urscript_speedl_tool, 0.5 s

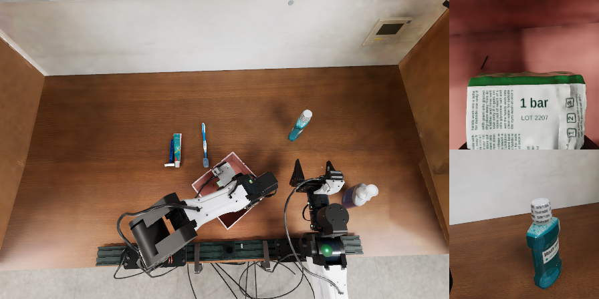R 267 709 225, 1 8 100, 99 13 -2, 95. L 12 847 182, -23 91 35, 81 -2 59, 50. Camera 911, 0 93 36, 100 0 0

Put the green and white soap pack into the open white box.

speedl(in_tool([0.000, 0.000, 0.000, 0.00, 0.00, 0.00]), a=5) # right
rq_move(0) # right
speedl(in_tool([-0.015, -0.001, 0.030, 0.00, 0.00, 0.01]), a=5) # left
rq_move(140) # left
